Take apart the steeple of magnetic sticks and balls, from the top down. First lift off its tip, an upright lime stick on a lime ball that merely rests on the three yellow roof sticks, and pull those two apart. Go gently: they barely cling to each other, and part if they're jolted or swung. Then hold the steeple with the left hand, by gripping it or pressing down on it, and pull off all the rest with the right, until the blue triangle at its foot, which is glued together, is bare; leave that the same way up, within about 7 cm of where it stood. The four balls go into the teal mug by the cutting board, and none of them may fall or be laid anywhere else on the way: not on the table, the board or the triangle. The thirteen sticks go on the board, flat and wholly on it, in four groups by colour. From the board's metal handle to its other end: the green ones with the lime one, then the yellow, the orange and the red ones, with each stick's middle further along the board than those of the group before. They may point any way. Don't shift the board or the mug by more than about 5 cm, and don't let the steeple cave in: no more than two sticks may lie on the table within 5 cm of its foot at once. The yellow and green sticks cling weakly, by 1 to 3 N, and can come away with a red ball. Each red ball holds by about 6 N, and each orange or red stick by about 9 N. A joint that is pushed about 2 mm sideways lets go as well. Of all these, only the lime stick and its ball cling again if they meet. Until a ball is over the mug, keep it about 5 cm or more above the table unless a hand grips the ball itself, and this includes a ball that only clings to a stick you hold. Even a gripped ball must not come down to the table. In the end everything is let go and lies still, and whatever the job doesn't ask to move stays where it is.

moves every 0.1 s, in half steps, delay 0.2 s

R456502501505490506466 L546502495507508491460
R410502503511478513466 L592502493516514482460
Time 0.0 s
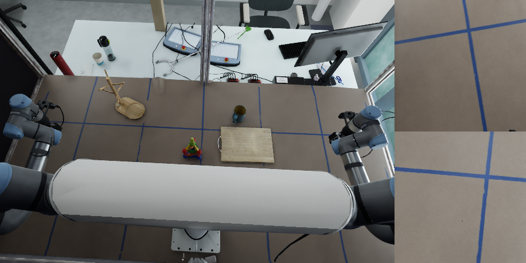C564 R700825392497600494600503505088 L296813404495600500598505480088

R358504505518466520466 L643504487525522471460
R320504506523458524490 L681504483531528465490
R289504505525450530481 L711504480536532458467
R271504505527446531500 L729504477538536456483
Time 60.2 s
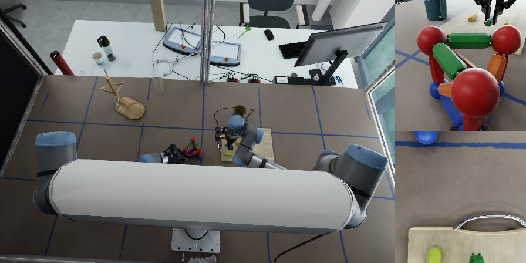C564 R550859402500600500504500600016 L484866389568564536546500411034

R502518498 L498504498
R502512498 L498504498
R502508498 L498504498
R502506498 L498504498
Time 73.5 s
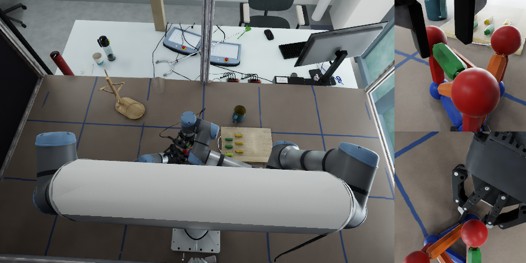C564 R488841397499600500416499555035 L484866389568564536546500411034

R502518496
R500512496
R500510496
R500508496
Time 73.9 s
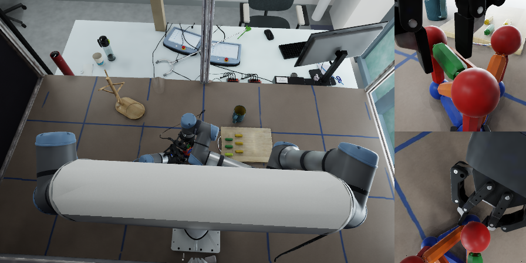C564 R488844397499600500416499554035 L484866389568564536546500411034

R500504496
hold
hold
hold
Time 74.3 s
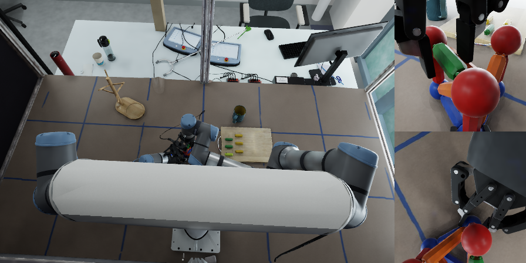C564 R488845397500600500416500554035 L484866389568564536546500411034

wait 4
R500498502500500500464
R500498502500500500464
R500500502500500500464
hold
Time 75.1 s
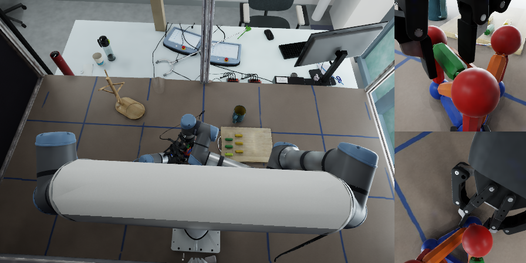C564 R488845396500600500416500554035 L484866389568564536546500411034

R500500502500500500480
R500500502500500500484
R500480502500502500484
R500462502500502500484
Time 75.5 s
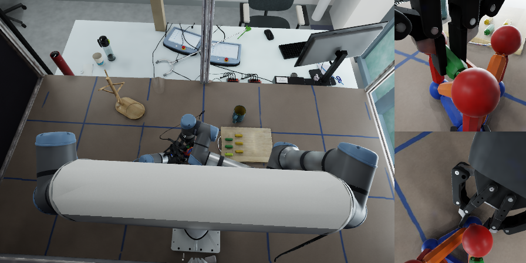C564 R488845396500600500416500554016 L484866389568564536546500411034

R517450508500514500490
R532442517500526500490
R574460535500546500490
R614482551500562500490
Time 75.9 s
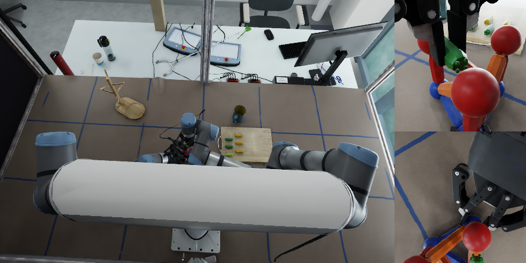C564 R489842397500600500417500556016 L484866389568564536546500411034

R654510569500576500490
R681532580500586500490
R700546590500590500490
R711556593500594500490
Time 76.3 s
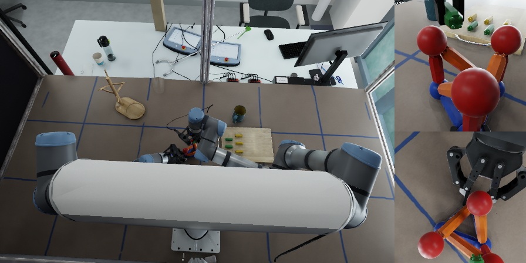C564 R500839403500600500432500573016 L484866389568564536546500411034

R713560595500594500490
R713560595500592500490
R694564587500584500490
R675568577500574500490
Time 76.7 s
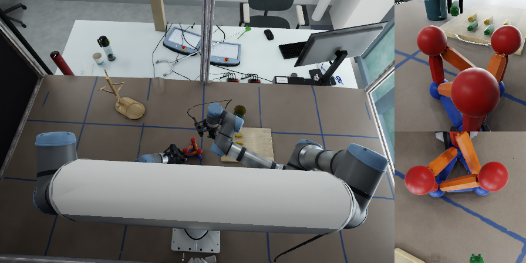C564 R525845414500600500464500593016 L484866389568564536546500411034

R634572557500556500490
R599574540500542500490
R563570526500526500490
R538564514500516500490
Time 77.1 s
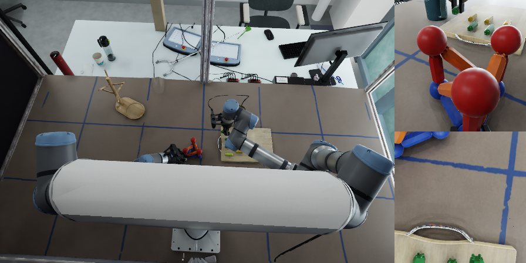C564 R545853423500600500495500600016 L484866389568564536546500411034

R521550508500508500490
R510538503
R506526499
R502518496
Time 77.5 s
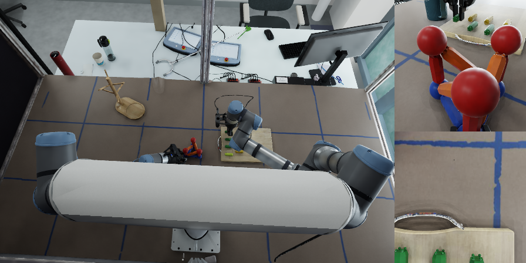C564 R551860426500600500503500600016 L484866389568564536546500411034

R500512496
R500510496
R500506496
R500504496
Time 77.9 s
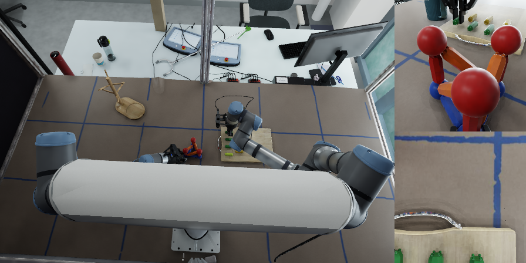C564 R551862426500600500504500600016 L484866389568564536546500411034

hold
hold
hold
hold
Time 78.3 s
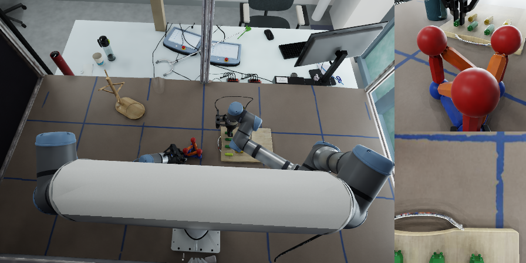C564 R551863426500600500504500600016 L484866389568564536546500411034

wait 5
R502500502500500500533 L500506498
R502500502500500500533 L500508498
R487466491500502500533 L500508498
R474434479500504500533 L500508498
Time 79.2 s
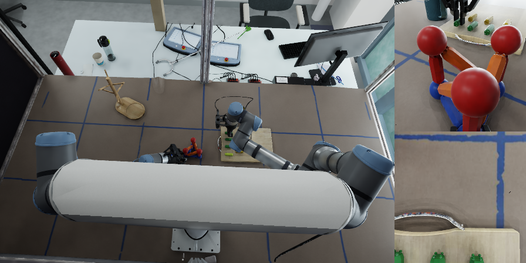C564 R551863426500600500504500600016 L484866389568564536546500411034

R441412452500510500522 L498508498
R414402430500516500506 L498508498
R382402404500520500500 L498508498
R357404382500524500500 L498508498
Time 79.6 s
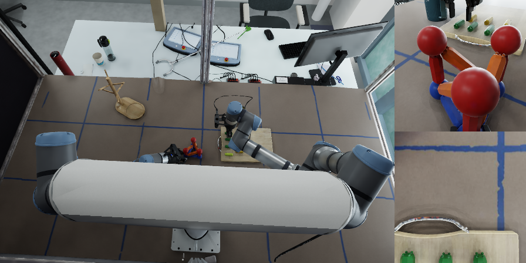C564 R547855423500600500506500600049 L484866389568564536546500411034

R342406371500526500500 L498508498
R333406364500526500500 L496508498
R335410364500526500500 L496508496
R337412366500526502500 L496508496
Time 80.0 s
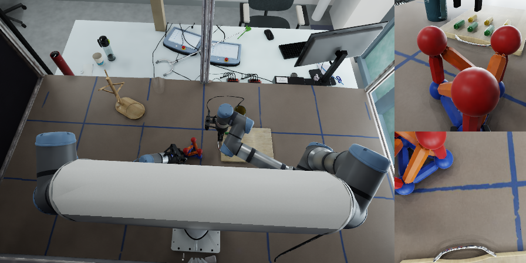C564 R533845411500600500515500599049 L484866390569563536546500411034

R357434380500524502500 L496508496
R375456394500520502500 L496508496
R405496421500516500500 L496508498
R432528443500510500500 L496508498
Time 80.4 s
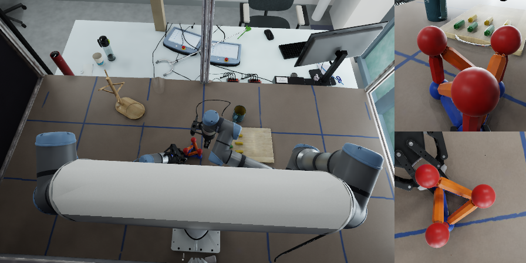C564 R514835396500600500525500597049 L484866390569563536546500411034

R456548464500506500500 L496508496
R474562479 L496508496
R485560489 L496508496
R491556493 L496508496
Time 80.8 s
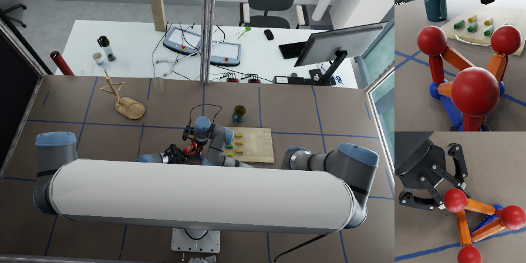C564 R505837388500600500530500595049 L484866390569563536546500411034

R498546496 L496508498
R500536496 L496508498
R500524498 L496508496
R500516498 L496508496
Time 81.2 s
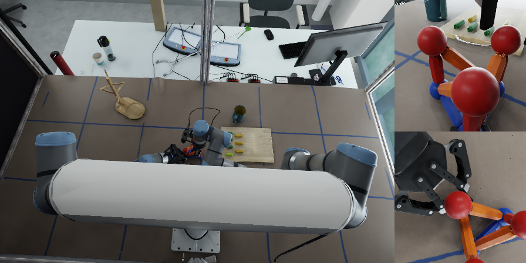C564 R503843387499600500531500595049 L484866390569563536546500411034

R500510498 L496508496
R500508498 L496508496
R500506496 L496508496
R500504496 L496508498
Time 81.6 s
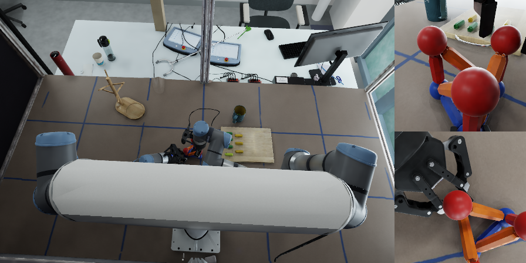C564 R503845387499600500531500595049 L484866390569563536546500411034

L496508498
L496508498
L496508496
L496508496
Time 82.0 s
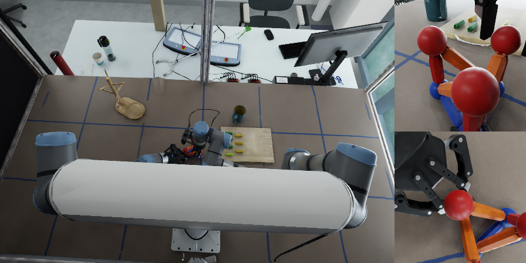C564 R503846387499600500531500595049 L484866390569563536546500411034

L496508496
L496508496
L496508498
R500500502500500500460 L496508498
R500500502500500500460 L496508496
R500498502500500500460 L496508496
L496508496
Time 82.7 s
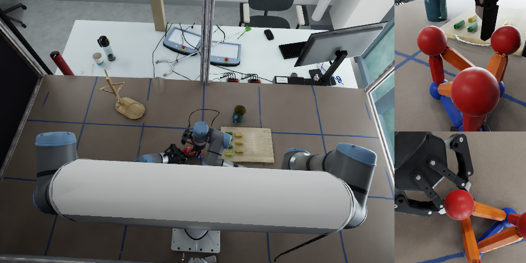C564 R503846387500600500531500595049 L484866390569563536546500411034

R500498502500500500466 L496508496
R500498502500500500467 L496508496
R506492501500500500467 L496508496
R512484501 L496508498
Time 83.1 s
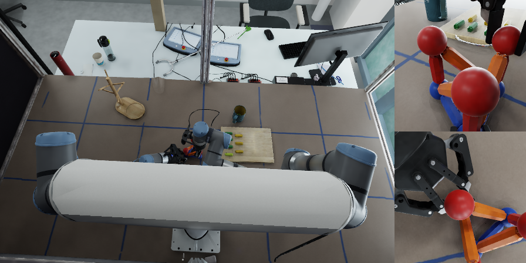C564 R503846387500600500531500595033 L484866390569563536546500411034

R512464501 L496508498
R512446501 L496508496
R529440523 L496508496
R547438545 L496508496
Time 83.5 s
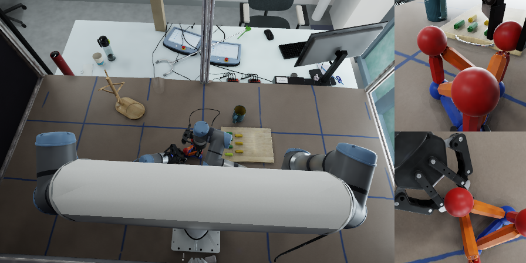C564 R504844387500600500531500595033 L484866390569563536546500411034

R579452586 L496508496
R607466618 L496508498
R631482643 L496508498
R645492660 L496508496
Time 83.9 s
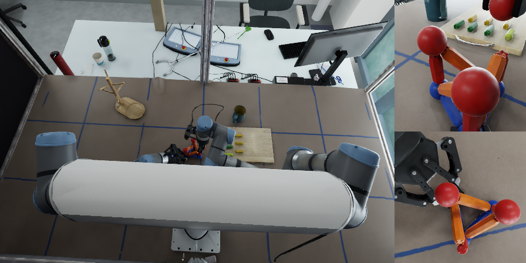C564 R509837392500600500531500595033 L484866390569563536546500411034

R656500671 L496508496
R661502677 L496508496
R663504678 L496508496
R665504680 L496508496
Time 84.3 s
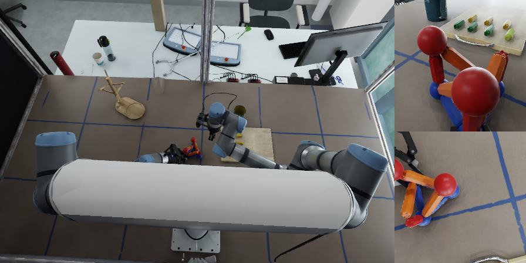C564 R526835410500600500531500595033 L484866390569563536546500411034

R665504678 L496508496
R665504678 L496508498
R658504669 L496508498
R647504660 L496508496
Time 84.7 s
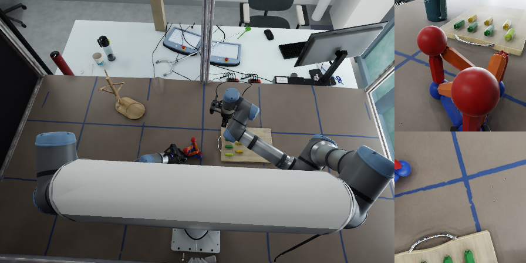C564 R545836431500600500531500595033 L484866390569563536546500411034

R622502634 L496508496
R602500612 L496508496
R572500579 L496508496
R550500555 L496508498
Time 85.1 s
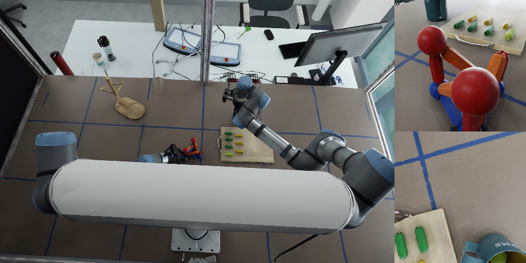C564 R563837450500600500531500595033 L484866390569563536546500411034

R530498533 L496508498
R516498520 L496508498
R507498511 L496508496
R503498506 L496508496
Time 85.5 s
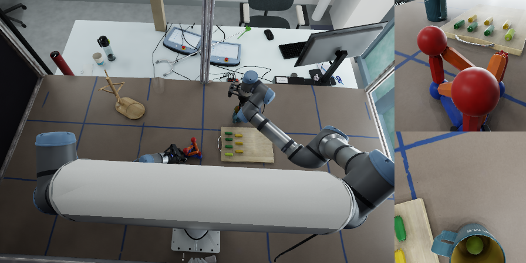C564 R570837458500600500531500595033 L484866390569563536546500411034

L496508496
L496508496
L496508496
L496508498
L496508498
L496508496
L496508496
L496508496
L496508496
R500524500 L496508496
R498548498 L496508498
R498560498 L496508498
R495568494 L496508496
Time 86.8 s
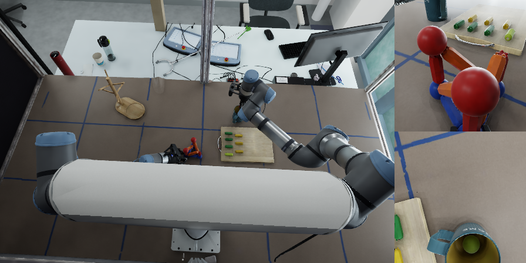C564 R571837460499600500531500595033 L484866390569563536546500411034

R495564494 L496508496
R498560496 L496508496
R498548496 L496508496
R498538496 L496508498
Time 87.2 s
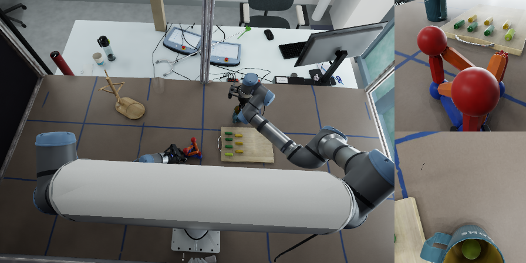C564 R571845459499600500531500595033 L484866390569563536546500411034

R496526496 L496508498
R496518496 L496508498
R496510496 L496508496
R496508496 L496508496
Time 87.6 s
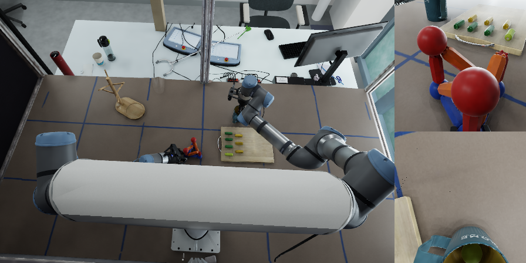C564 R571848459499600500531500595033 L484866390569563536546500411034

R498506496 L496508496
R498504496 L496508496
R498504496 L496508496
R498502496 L496508498
L496508496
L496508498
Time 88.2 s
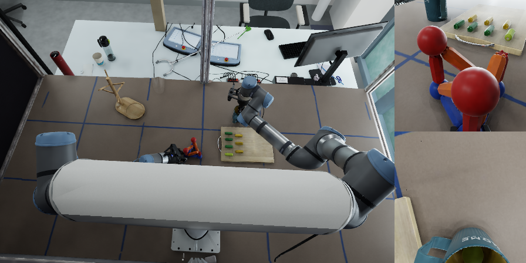C564 R570849459499600500531500595033 L484866390569563536546500411034

L496508496
L496508496
L496508496
L496508496
L496508498
R502500502500500500514 L496508498
R502500502500500500506 L496508496
R502500502500500500506 L496508496
R500500502500500500506 L496508496
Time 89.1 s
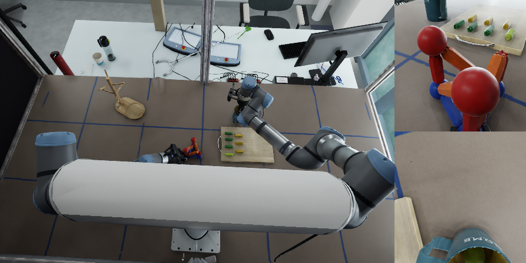C564 R570850459500600500531500595033 L484866390569563536546500411034

R500474502 L496508496
R500450502 L496508496
R500436502 L496508498
R500432502 L496508498
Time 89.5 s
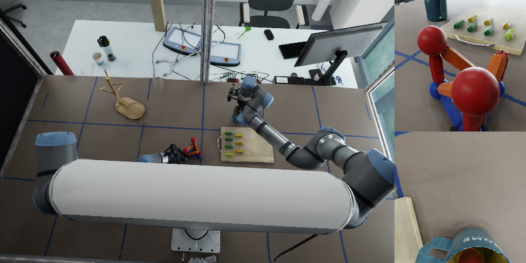C564 R570849459500600500531500595039 L484866390569563536546500411034

R500446500 L496508496
R502460500 L496508496
R500474500 L496508496
R500484500 L496508496
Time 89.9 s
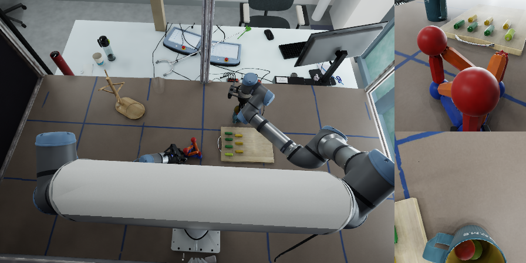C564 R570842459500600500531500595039 L484866390569563536546500411034

R500490500 L496508496
R500494500 L496508496
R500496500 L496508498
L496508498
